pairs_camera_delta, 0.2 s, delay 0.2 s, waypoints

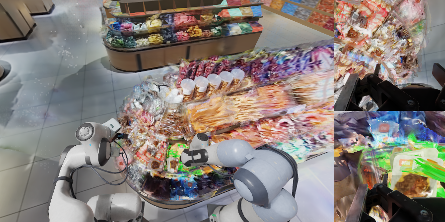R 159 385 1107, -15 68 72, -98 -1 -20, 88. L -296 157 877, 2 24 97, -100 1 2, 88. Camera 1214, 0 -65 -76

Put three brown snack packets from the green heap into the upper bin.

R: position x=-6 y=+5 z=+3 rotation rx=+0.4 ry=+0.0 rz=+0.0 grip=-8
